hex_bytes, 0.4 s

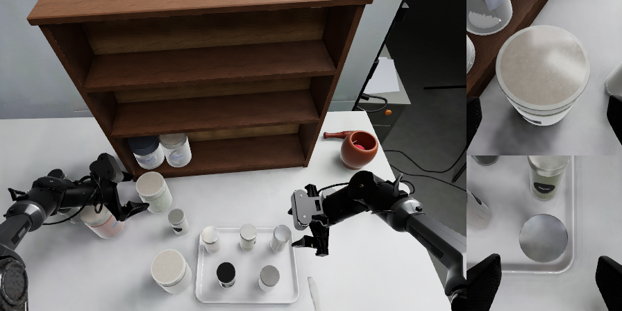R 139 658 253, -50 87 2, 0 -2 100, 75. L -276 662 358, 58 71 39, 56 0 -83, 100. Camera 778, -2 81 58, 100 2 0

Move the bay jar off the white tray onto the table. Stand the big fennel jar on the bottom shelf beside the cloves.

8017F980280C7FF7FB42C800800800800800800000
